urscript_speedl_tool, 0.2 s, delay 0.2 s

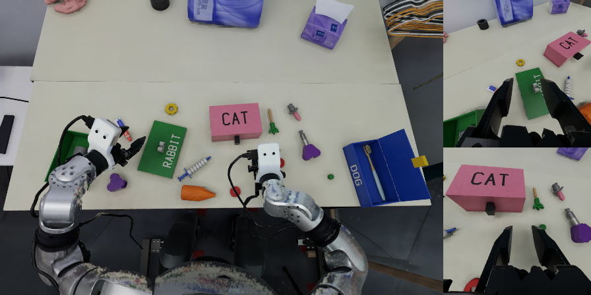R 132 635 160, 0 67 74, 99 -8 7, 31. L -193 553 187, 43 55 71, 85 0 -52, 45. Camera 691, 3 96 27, 100 -3 0

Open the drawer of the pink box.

speedl(in_tool([0.004, -0.048, 0.014, 0.04, 0.08, 0.02]), a=5) # right
rq_move(155) # right
speedl(in_tool([0.000, 0.000, 0.000, 0.00, 0.00, 0.00]), a=5) # left
rq_move(115) # left
